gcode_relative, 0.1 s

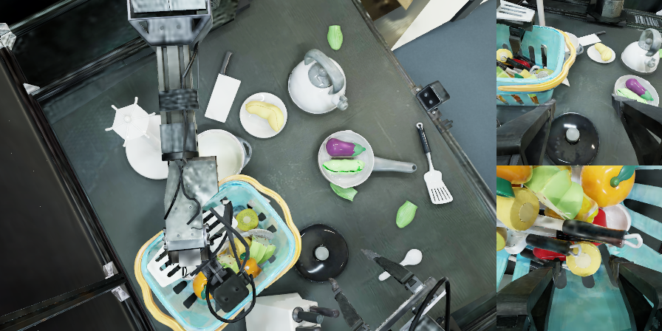R 260 16 82, 13 3 -99, 98 16 13, 51. L 54 175 173, 16 -93 -34, -97 -21 12, 59. Camera 162 39 759, -9 -15 -99, -86 50 0

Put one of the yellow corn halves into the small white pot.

T1 G91 G1 X0.3 Y0.1 Z-2.8 A0.0 B0.0 C0.0 S51.0
